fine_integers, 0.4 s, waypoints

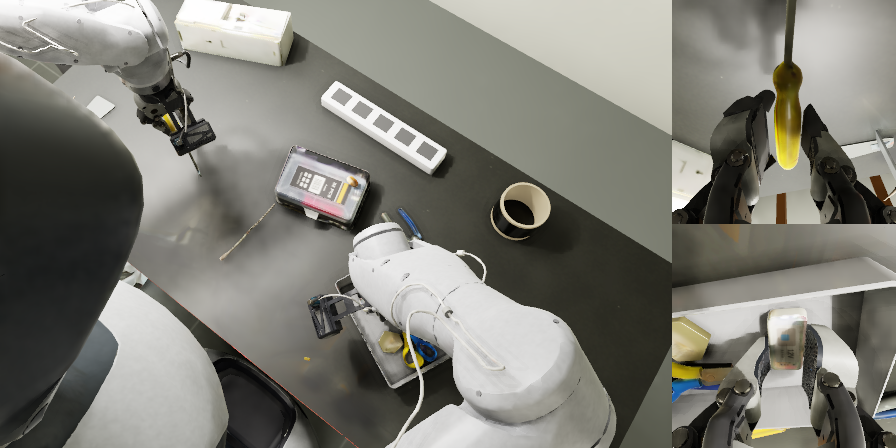R 362 -138 18, 0 1 -100, 57 82 1, 24. L 384 337 121, 0 0 -100, -93 37 0, 18. Camera 154 -204 961, 28 21 -94, 60 -80 0
36236,-13756,1765,9314,29988,98,2391,38391,33721,12060,17596,-25982,12,1845

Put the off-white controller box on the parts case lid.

36120,-13710,6060,9321,30002,121,0,38376,33724,12053,17611,-25977,15,0
